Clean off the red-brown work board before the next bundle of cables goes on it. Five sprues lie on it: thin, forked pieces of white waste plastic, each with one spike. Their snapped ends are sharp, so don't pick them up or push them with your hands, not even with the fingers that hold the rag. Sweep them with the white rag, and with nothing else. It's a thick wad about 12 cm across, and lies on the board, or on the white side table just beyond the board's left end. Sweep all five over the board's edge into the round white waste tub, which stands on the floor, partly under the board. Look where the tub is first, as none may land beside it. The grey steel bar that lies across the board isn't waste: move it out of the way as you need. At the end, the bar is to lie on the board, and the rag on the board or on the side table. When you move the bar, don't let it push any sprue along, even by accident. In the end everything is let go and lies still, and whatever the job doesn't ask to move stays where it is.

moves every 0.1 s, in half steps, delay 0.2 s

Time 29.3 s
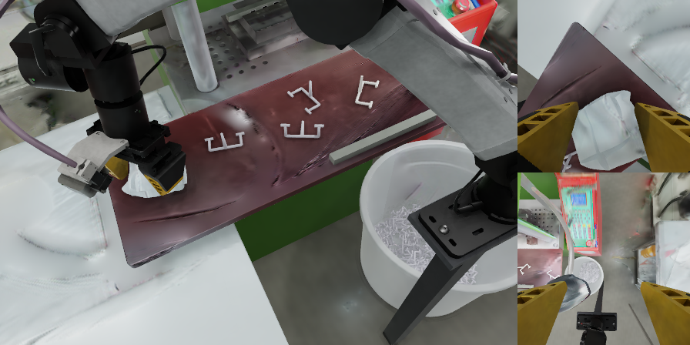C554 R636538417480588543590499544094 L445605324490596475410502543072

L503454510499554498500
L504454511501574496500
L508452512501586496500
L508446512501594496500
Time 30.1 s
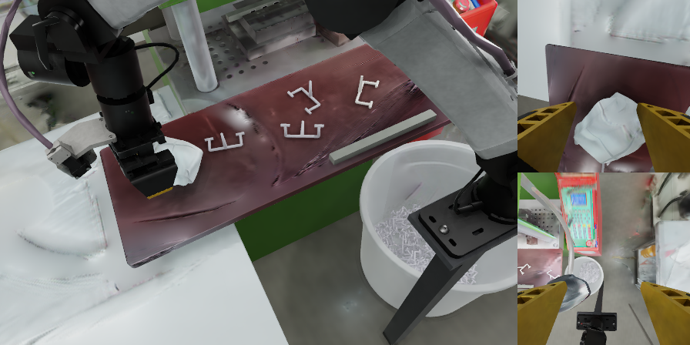C554 R636538417480588543590499544094 L446604328487598482449509585076

L510448512503600497500
L509446514504600499500
L509446514504600499500
L509446516504600499500
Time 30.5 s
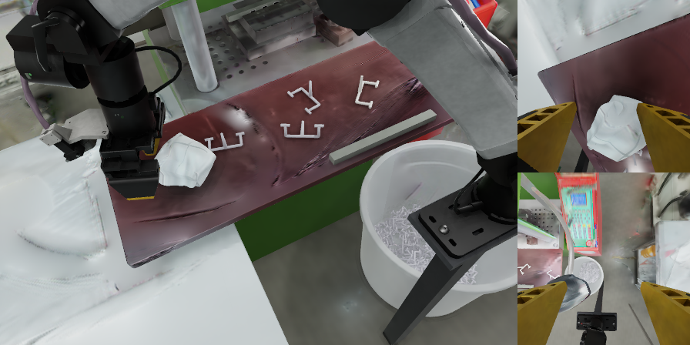C554 R636538417480588543590499544094 L447603329487599490493509599076

L510444514504590501500
L506444513505580503500
L501442510506556506500
L496442508505534509500
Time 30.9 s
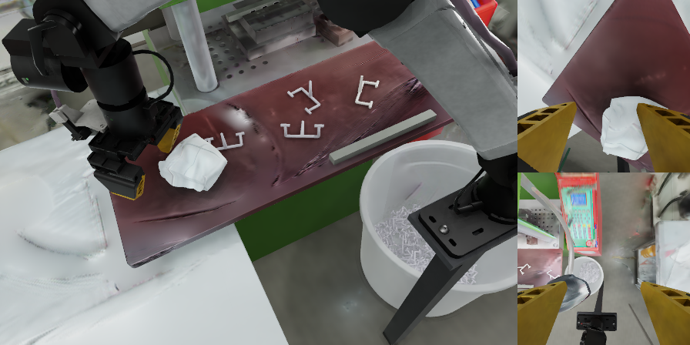C554 R636538417480588543590499544094 L449604331490599496538507592076

L494442506505518511500
L494444506505510511500
L494444506505506511500
L493444504505504511500
